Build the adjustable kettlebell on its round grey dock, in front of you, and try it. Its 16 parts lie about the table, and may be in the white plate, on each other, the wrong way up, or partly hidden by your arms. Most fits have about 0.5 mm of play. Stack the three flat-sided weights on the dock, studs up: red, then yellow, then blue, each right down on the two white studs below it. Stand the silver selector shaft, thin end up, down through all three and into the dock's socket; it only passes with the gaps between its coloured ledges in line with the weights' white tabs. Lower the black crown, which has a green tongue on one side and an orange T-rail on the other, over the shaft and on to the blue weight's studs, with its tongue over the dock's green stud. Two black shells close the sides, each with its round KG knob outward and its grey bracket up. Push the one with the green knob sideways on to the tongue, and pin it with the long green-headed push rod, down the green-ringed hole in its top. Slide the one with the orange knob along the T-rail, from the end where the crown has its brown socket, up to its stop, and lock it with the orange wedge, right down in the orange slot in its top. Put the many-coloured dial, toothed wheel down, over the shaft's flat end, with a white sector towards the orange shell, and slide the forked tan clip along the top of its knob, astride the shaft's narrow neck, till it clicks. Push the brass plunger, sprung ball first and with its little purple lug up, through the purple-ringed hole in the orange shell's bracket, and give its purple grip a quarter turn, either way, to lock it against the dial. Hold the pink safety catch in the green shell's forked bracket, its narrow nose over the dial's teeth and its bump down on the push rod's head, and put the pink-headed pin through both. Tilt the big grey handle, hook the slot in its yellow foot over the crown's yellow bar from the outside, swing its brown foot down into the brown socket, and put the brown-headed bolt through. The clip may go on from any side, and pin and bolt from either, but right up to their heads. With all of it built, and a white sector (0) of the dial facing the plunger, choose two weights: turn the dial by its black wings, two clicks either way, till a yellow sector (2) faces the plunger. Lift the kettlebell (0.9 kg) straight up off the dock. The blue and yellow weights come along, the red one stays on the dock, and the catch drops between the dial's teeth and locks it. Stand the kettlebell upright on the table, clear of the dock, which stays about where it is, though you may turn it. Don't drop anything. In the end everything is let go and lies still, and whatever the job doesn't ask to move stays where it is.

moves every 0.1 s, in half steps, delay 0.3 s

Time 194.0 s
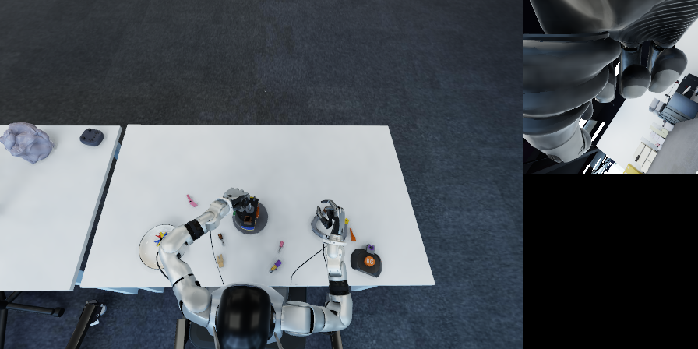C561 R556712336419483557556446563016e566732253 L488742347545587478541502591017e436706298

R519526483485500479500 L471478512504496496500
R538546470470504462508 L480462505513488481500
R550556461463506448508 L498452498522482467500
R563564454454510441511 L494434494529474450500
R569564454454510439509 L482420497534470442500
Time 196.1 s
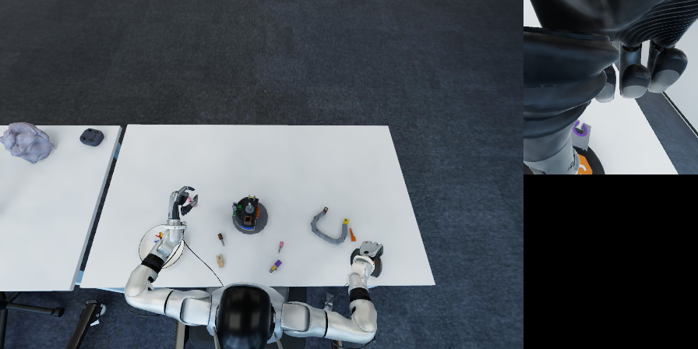C561 R610759303519598496535497594048e574711246 L445710343586498551457445572018e415712268

R511500491496500494500
R508500494
R507500492
R508500494
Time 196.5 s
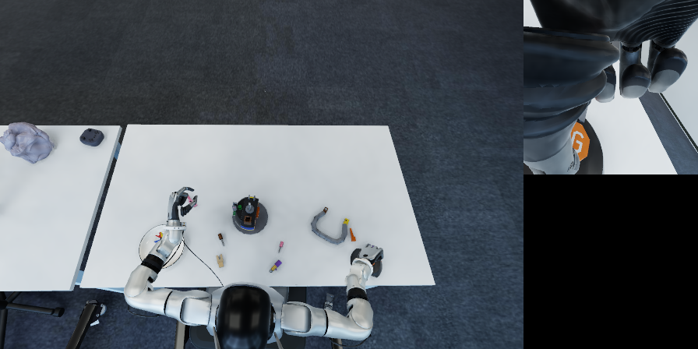C561 R613765301524597490537500593048e574715247 L445711343586498551456446572018e415711268

R506500494
R506500496
hold
hold
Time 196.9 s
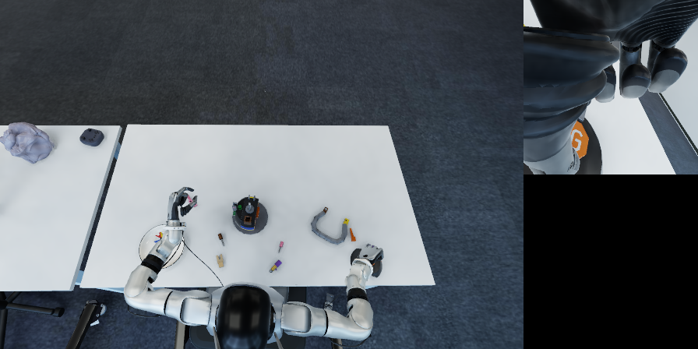C561 R613765300525596489536501593048e574715247 L445711343586498551456446572018e415711268

hold
hold
R500508500
R500518500
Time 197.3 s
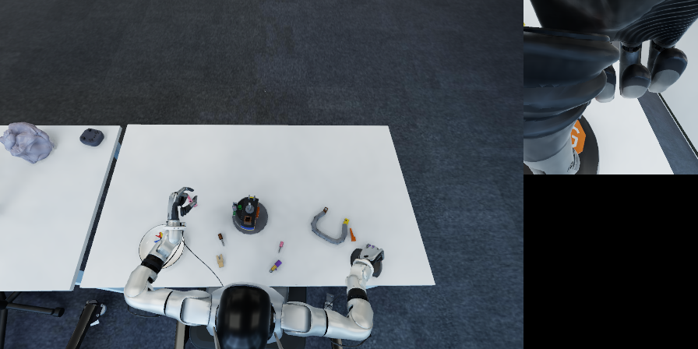C561 R614765300526596489537501593048e574715247 L445711343586498551456446572018e415711268

R500524500
R498526500
R498522502502500500489
R498516506502500500489
R498508504502500500460
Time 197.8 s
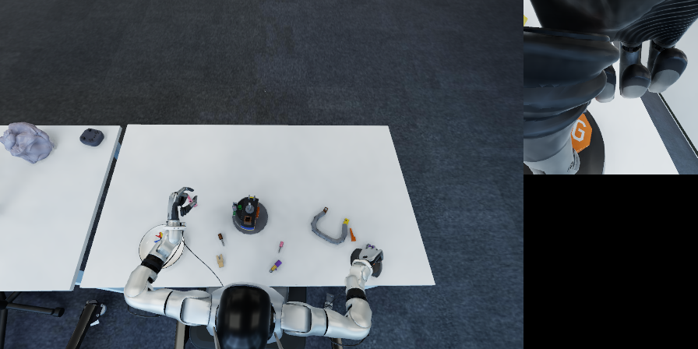C561 R614768300525596489537501593048e573717248 L445711343586498551456446572018e415711268

R498504502500500500461
R498502502500500502469
R498502500500500502469
R498502500500500502469
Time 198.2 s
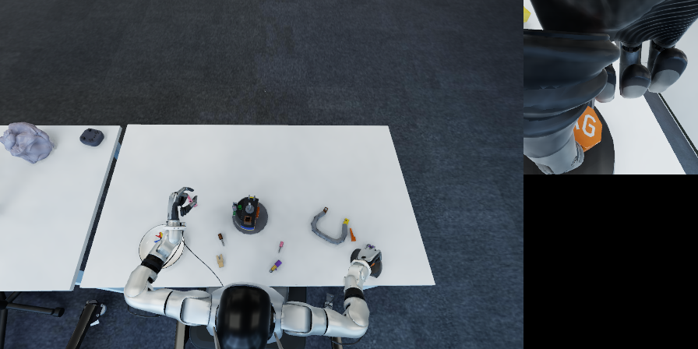C561 R613770300526596489537501593035e573719249 L445711343586498551456446572018e415711268

R496492500
R498482500
R498466500
R498452504
R496466504
R496484506
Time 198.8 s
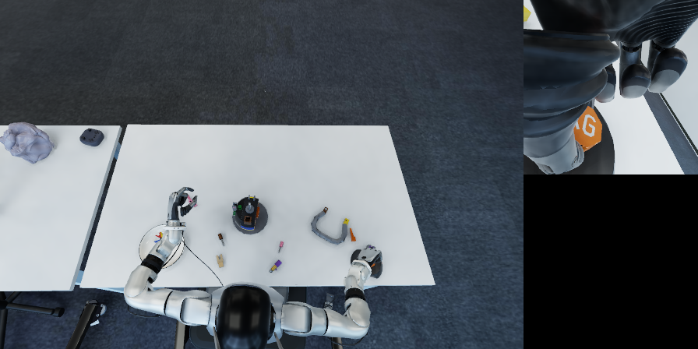C561 R613769299525596488537502593035e573718248 L445711343586498551456446572018e415711268

R498494504
R502494502
R502494504
R502494504
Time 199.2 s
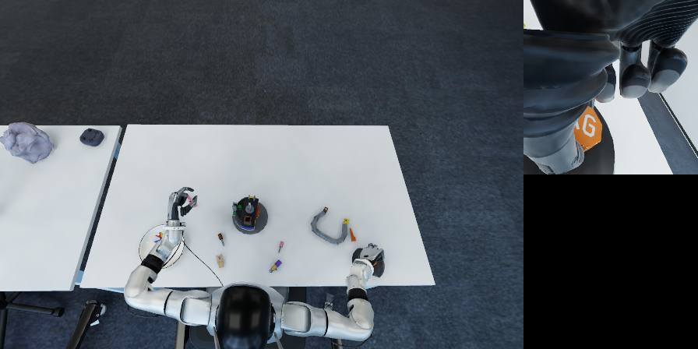C561 R613764300525596488537502593035e574714247 L445711343586498551456446572018e415711268

R502496502
R502496502
hold
hold
